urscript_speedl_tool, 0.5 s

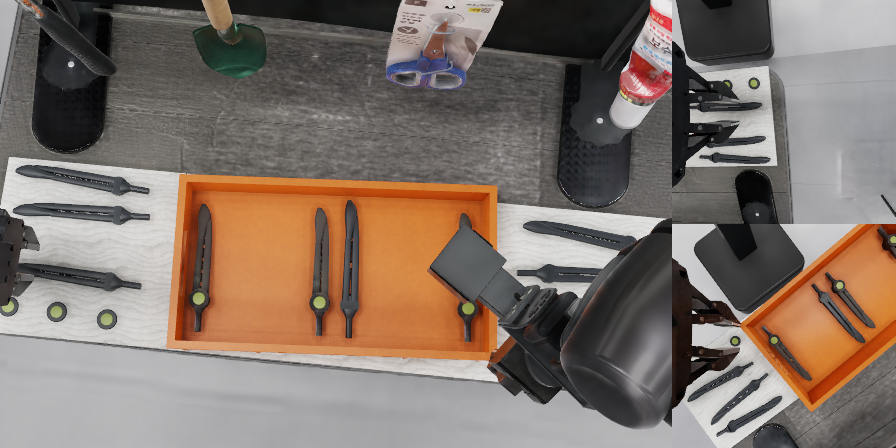R 176 875 63, -4 100 7, 67 -3 74, 31. L -316 886 151, 1 99 14, 16 -14 98, 25. Camera 950, 0 98 21, 100 0 0

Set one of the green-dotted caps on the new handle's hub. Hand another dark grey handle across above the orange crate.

speedl(in_tool([-0.022, 0.008, 0.015, 0.04, -0.09, -0.10]), a=5) # right
rq_move(180) # right
speedl(in_tool([0.000, 0.000, 0.000, 0.00, 0.00, 0.00]), a=5) # left
rq_move(195) # left
